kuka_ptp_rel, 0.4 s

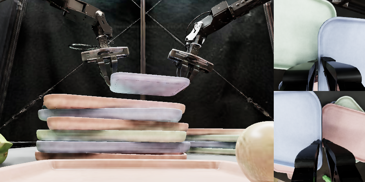R joints -41 -1 9 7 63 39, 260 -130 202, 10 33 -94, 15 -94 -31, 4. L joints 32 3 3 4 68 -69, 238 102 207, 18 -23 -96, 17 -95 26, 5. Camera -310 15 36, 97 1 26, 0 -100 1

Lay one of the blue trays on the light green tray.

R: PTP_REL {A1 8.42, A2 14.05, A3 -17.89, A4 -5.43, A5 2.98, A6 16.17}
R: GRIP(0.0)
L: PTP_REL {A1 14.60, A2 -9.53, A3 11.93, A4 -6.80, A5 -1.15, A6 22.76}
L: GRIP(0.0)
